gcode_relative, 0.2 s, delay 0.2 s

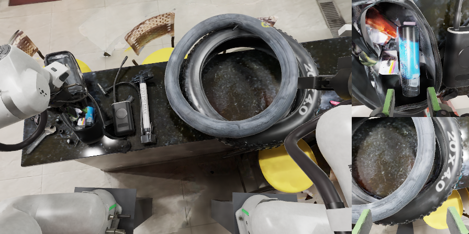R 350 -353 396, 46 -1 -89, 3 -100 2, 91. L 344 382 141, -5 -15 -99, 25 -96 13, 45. Camera 65 -4 923, 32 3 -95, 3 -100 -2

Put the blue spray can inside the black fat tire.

T2 G91 G1 X-0.3 Y-1.9 Z-12.0 A0.0 B0.0 C0.0 S45.4
